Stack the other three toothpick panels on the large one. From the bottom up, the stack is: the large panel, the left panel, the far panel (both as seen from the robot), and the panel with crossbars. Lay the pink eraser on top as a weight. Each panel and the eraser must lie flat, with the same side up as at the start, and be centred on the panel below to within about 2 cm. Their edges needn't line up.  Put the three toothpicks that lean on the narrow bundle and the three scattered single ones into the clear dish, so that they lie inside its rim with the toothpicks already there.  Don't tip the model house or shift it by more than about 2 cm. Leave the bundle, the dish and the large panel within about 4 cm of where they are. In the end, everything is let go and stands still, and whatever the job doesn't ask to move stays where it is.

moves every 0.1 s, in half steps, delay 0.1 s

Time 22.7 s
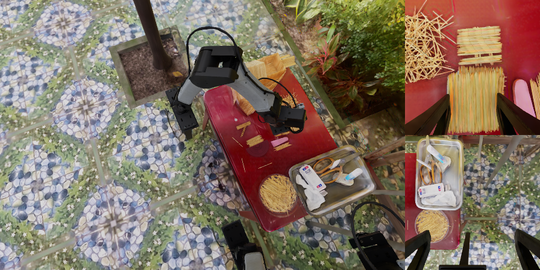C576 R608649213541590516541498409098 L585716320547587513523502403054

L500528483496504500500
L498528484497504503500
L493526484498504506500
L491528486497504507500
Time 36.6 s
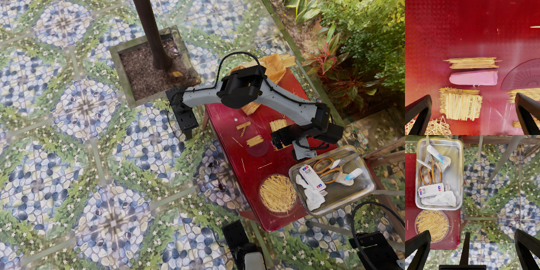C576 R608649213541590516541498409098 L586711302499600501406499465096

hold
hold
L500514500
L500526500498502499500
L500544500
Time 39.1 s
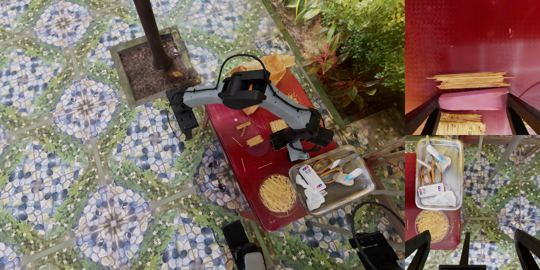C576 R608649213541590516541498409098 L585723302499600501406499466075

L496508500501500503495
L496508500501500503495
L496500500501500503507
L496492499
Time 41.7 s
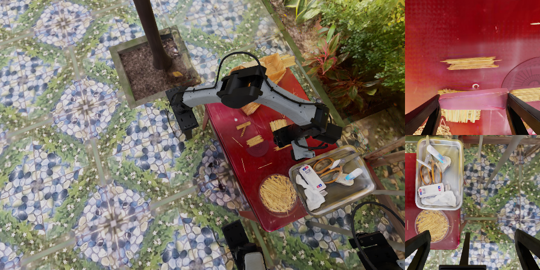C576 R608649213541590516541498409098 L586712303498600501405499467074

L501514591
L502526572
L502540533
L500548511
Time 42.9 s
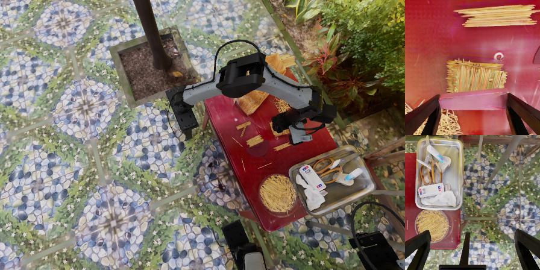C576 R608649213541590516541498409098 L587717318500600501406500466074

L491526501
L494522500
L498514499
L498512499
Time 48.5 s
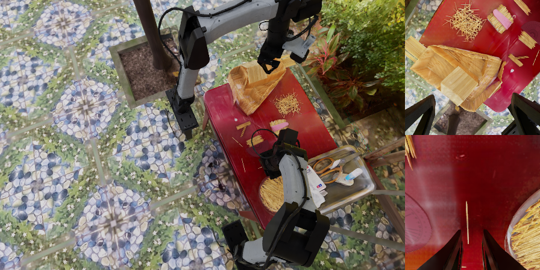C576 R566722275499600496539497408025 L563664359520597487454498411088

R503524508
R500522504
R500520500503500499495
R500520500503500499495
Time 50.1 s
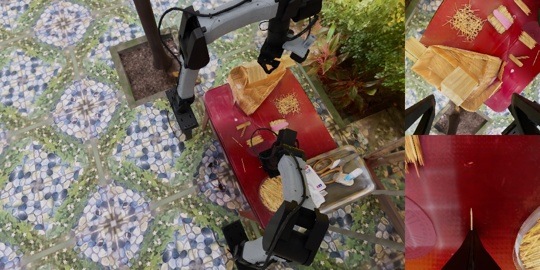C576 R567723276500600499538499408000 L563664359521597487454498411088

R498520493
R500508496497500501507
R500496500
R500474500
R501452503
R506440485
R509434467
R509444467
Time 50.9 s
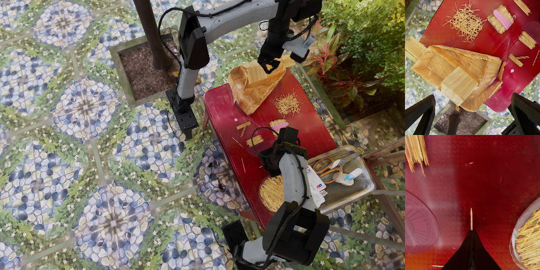C576 R567719276500600497539497408000 L563664359521597487454498411088

R508456475
R504472484
R503482488
R504482491
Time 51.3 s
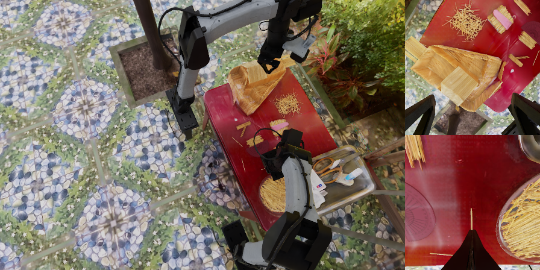C576 R567716274500600498538498408000 L563664359521597487454498411088

R503482493
R502482494
R501486496
R501492498
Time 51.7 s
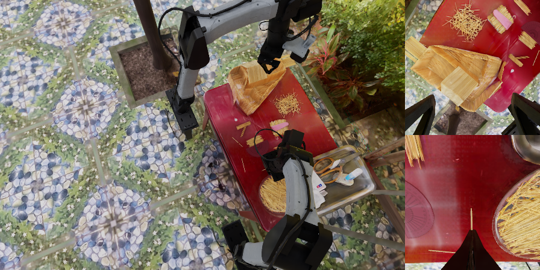C576 R568714273500600498539498408000 L563664359521597487454498411088

hold
hold
hold
R507496488500496500500
R513490473500490500500
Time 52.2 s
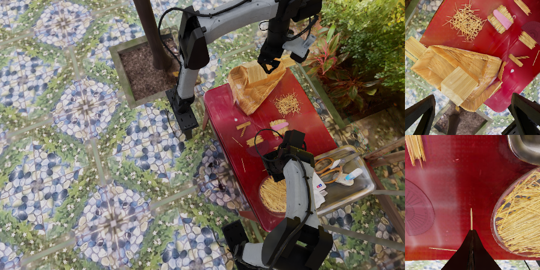C576 R568713272500600498539498408000 L563664359521597487454498411088

R528482436500476500500
R536476409502462501500
R542486390502452501500
R544500388502444501500
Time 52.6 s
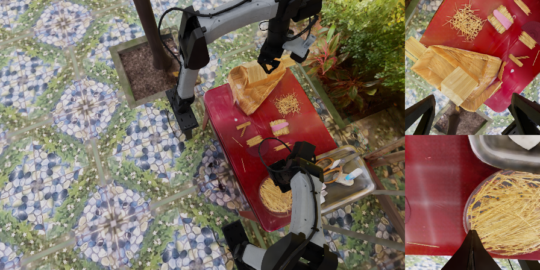C576 R574711258500600499548499413000 L563664359521597487454498411088

R531512416500448500500
R524518445502454501500
R516524481505466498500
R514532497505478498500
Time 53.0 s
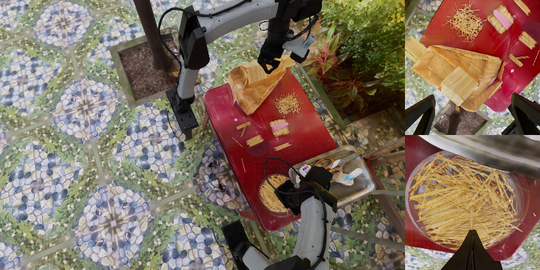C576 R577713245498600497563498422000 L563664359521597487454498411088

R512530507506486496500
R512524513506492496500
R511518515505496498500
R509512514
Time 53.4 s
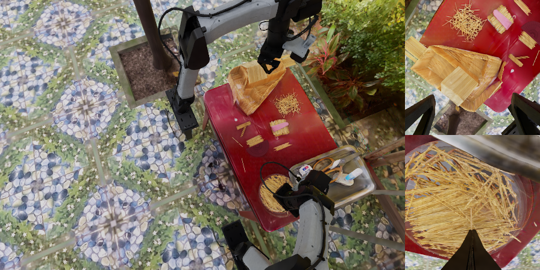C576 R578716243500600498568499427000 L563664359521597487454498411088

R506512511
R504512510
R503512508
R503512508
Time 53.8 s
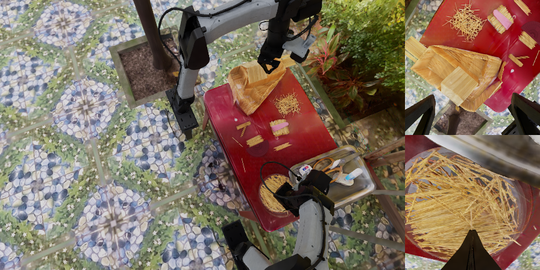C576 R578716244500600499569499427000 L563664359521597487454498411088

R502508507
R502504505
R500500504
hold
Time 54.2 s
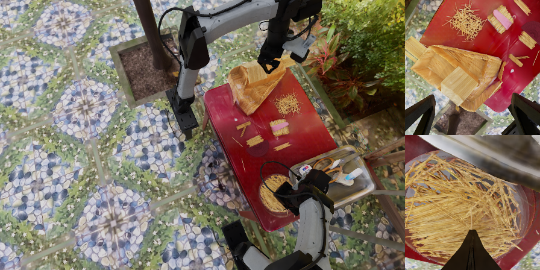C576 R579717245500600499569499427000 L563664359521597487454498411088

hold
hold
R500500500500500500515
R500500500500500500515
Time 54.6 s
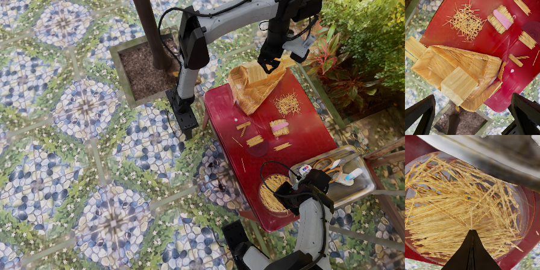C576 R579718245500600499569499427005 L563664359521597487454498411088

R500500500500500500510
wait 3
R500486500
R499474502
R499462502500498500500
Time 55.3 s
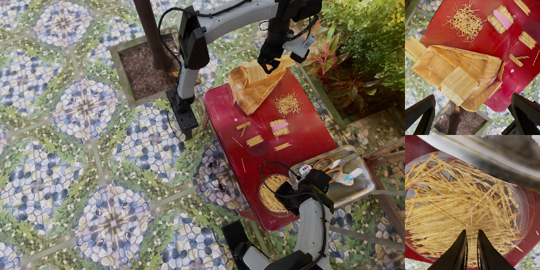C576 R579717244500600498569499427014 L563664359521597487454498411088

R499452504501496498500
R472452528503476499500
R444456549503458499500
R411470579501434498505
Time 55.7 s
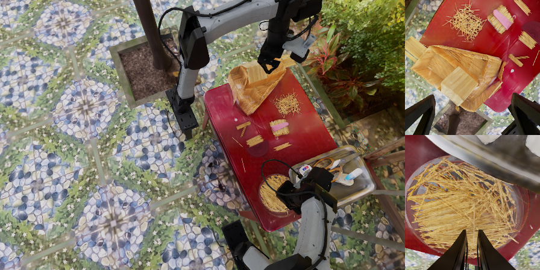C576 R576713248500600499575499434014 L563664359521597487454498411088

R394484594500420500505
R390496598500412500505
R392506599498410499500
R402506590500412500500
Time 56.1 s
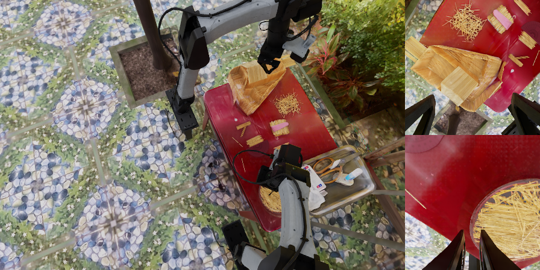C576 R558712264500600499597499474021 L563664359521597487454498411088

R412502588502412501500
R437498566503428499500
R458496546502444501500
R479494522500466500500
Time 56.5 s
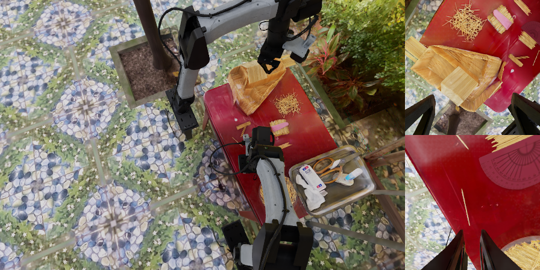C576 R545713276501600500599499514021 L563664359521597487454498411088

R492494510500480500500
R495494502500490500500
R494494500498494499500
R494494500
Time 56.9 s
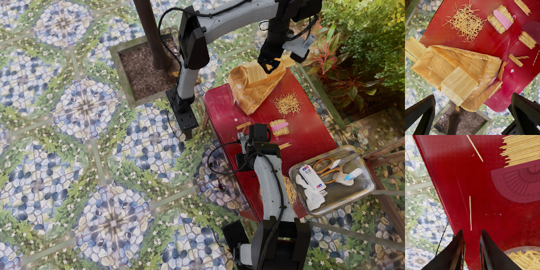C576 R545713277501600500598499521021 L563664359521597487454498411088

R494496500
R496496500
hold
hold
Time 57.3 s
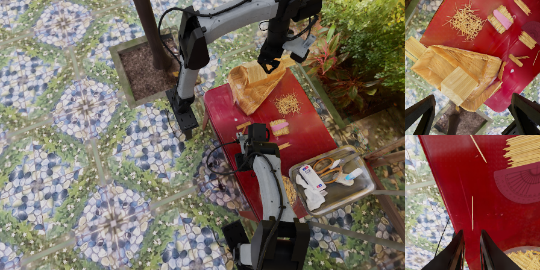C576 R544713278501600500598499522021 L563664359521597487454498411088

hold
hold
R500512500
R501524498
R501540498
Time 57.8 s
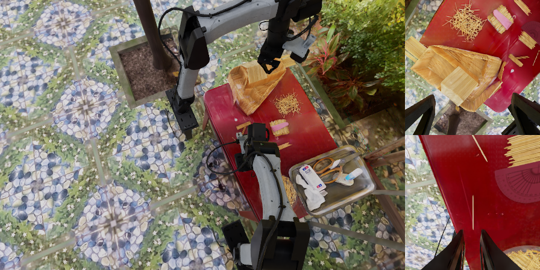C576 R544713277501600499598500522021 L563664359521597487454498411088

R501556496
R501556496
R502548501
R502536505506502500500
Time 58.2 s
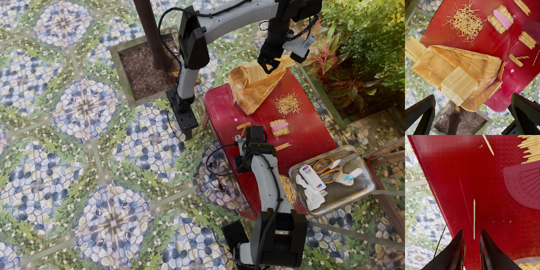C576 R544720276500600497598500522021 L563664359521597487454498411088

R502530505506502500500
R502528501
R502526501
R503520499502502501495
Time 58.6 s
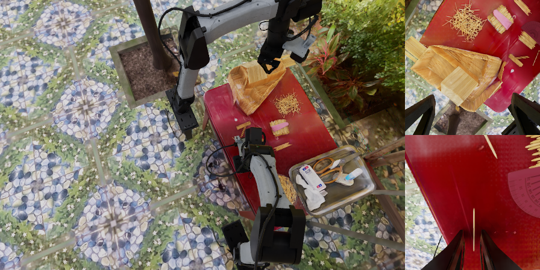C576 R544723277501600499598500522021 L563664359521597487454498411088

R502520494500502500495
R502520494500502500494
R500520494499502502494
R498520493499502502494
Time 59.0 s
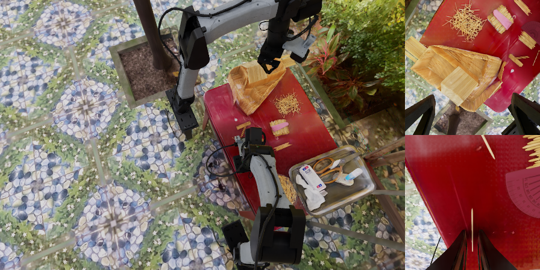C576 R544723277501600499598499522013 L563664359521597487454498411088

R498520493499502502495
R498520493499502502495
R499520491499502502495
R500520489497502501495
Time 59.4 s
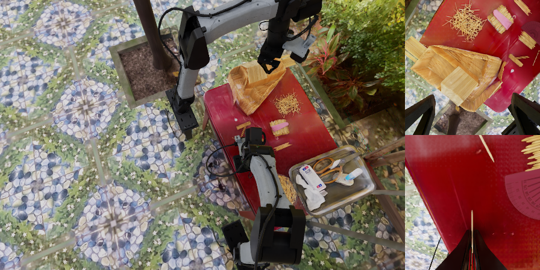C576 R544723277501600501598499522002 L563664359521597487454498411088

R500520489
R500518489
R500518489
R500518489
R500506494496500500507
R501494496
R501474496
R501452498
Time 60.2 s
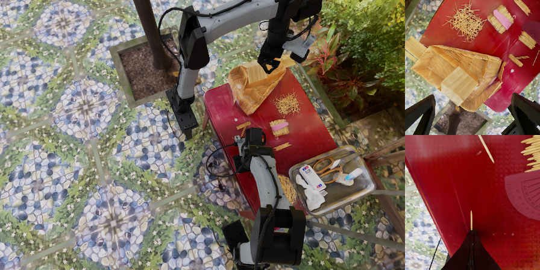C576 R544723277501600501598499522000 L563664359521597487454498411088

R514438493
R527428487
R524438488
R517444494
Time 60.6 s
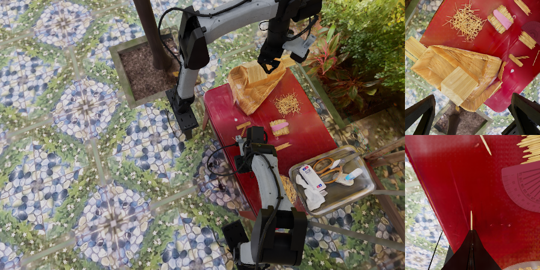C576 R546720276501600497598500522000 L563664359521597487454498411088

R507454503506500500500
R503458508508498501500
R503458510509498499500
R502458512509498499500
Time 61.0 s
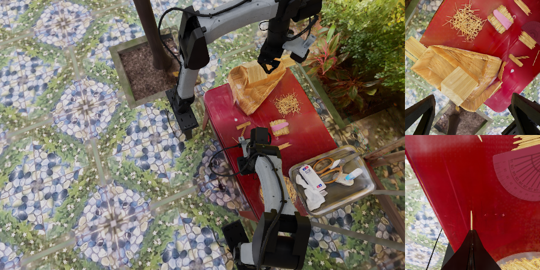C576 R547718274501600496598500522000 L563664359521597487454498411088

R502464512509500499500
R502476507
R500494500
R500502496
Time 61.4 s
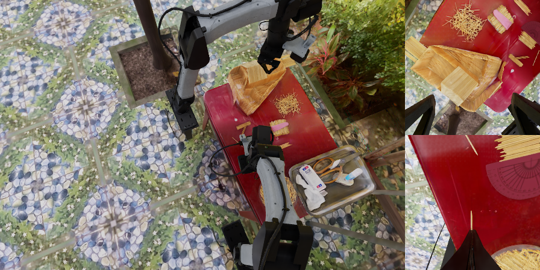C576 R547713276501600500598499522000 L563664359521597487454498411088

hold
R511498489500512500500
R521494478500524500500
R550488449500552500500
R571484423497578501500
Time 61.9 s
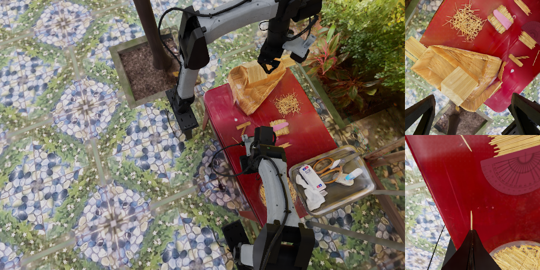C576 R551712274501600501599499513000 L563664359521597487454498411088

R588490404497598501500
R592496399497608501500
R587512399497608503500
R583522404497606503500
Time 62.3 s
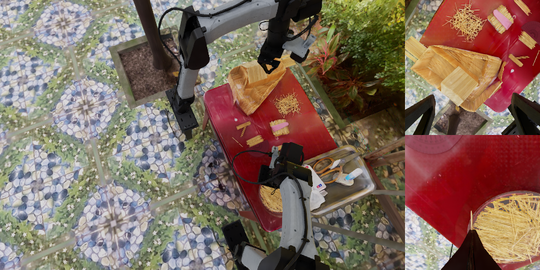C576 R565709260501600501595499468000 L563664359521597487454498411088

R561526427497584501500
R543524450498562499500
R523528479501536498500
R516536491503520497500
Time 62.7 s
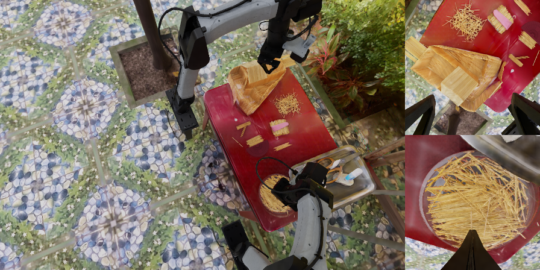C576 R576712248499600498572499431000 L563664359521597487454498411088

R510538496501510498500
R507536498501506498500
R506528502
R502524501
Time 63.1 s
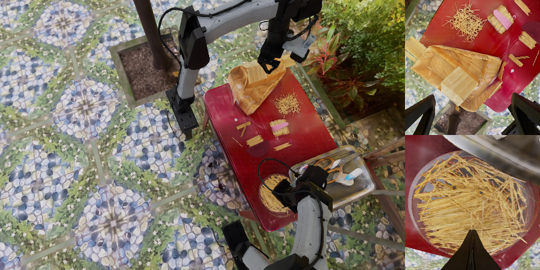C576 R577715247500600499570499429000 L563664359521597487454498411088

R501522498
R501520496
R500520496
R500520496
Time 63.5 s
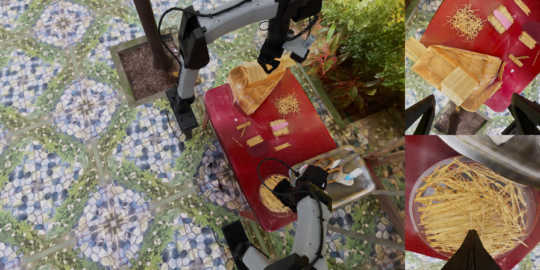C576 R577715248501600500570500429000 L563664359521597487454498411088

R500516496
R501508498
hold
hold
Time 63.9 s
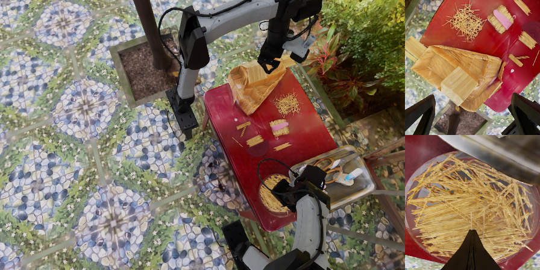C576 R577717247500600499569499428000 L563664359521597487454498411088

hold
hold
hold
R499500497500500500515
R499500497500500500515
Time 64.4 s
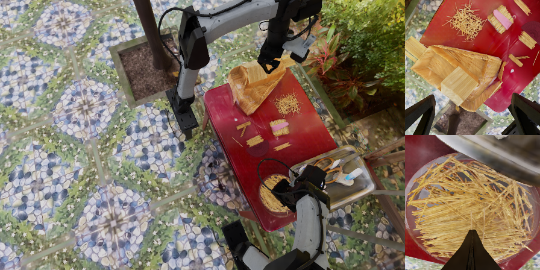C576 R577717247500600499569499427005 L563664359521597487454498411088

R500500500500500500510
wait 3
R501486503
R501472503
R499460504
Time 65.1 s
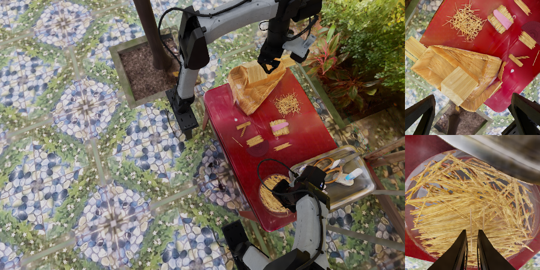C576 R577717247500600499569499427014 L563664359521597487454498411088

R499448508503496499500
R476450540503476499500
R451456569503458499500
R422472605500424500500
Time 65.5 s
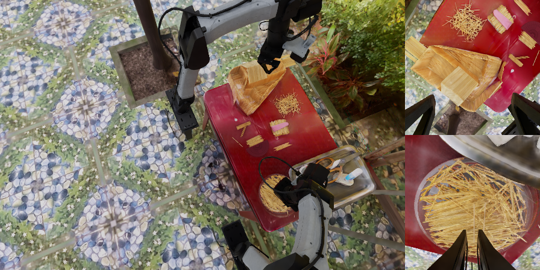C576 R576712250501600500572499430014 L563664359521597487454498411088

R407490620497400501500
R404504628496384500505
R405506630496376500505
R406502633498372499505
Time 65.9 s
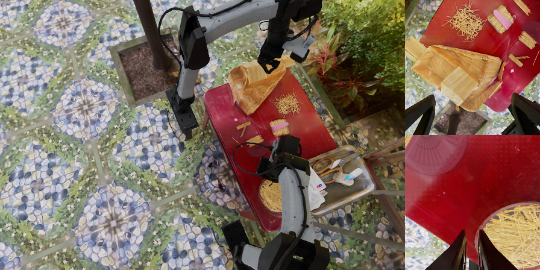C576 R559711274500600500598500481019 L563664359521597487454498411088

R406502633498368499500
R413502616498370499500
R422504600496372499500
R445502564494398498500
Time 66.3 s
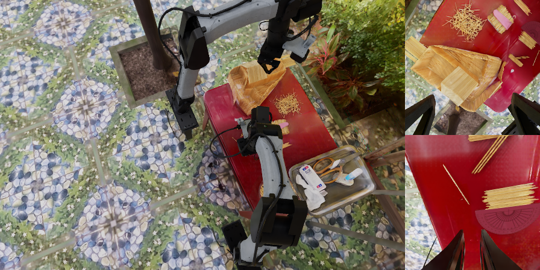C576 R544712297500600503590498544021 L563664359521597487454498411088

R461502538492420499500
R479500509492450499500
R488500497492470499500
R491500490492482499500
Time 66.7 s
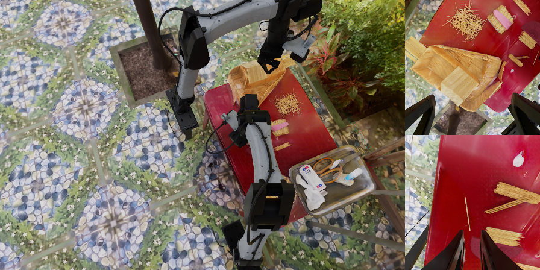C576 R540713303500600503574498567021 L563664359521597487454498411088

R492500493494488500500
R493500495496490499500
R493502497496492499500
R493502497496494499500
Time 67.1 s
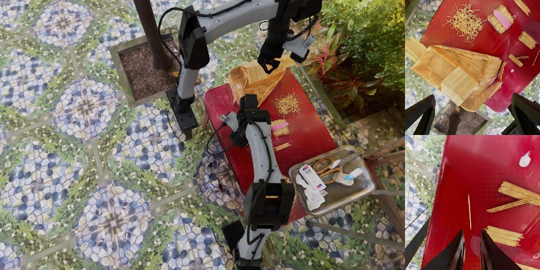C576 R540712302500600501570499571021 L563664359521597487454498411088

R496502499
hold
hold
hold
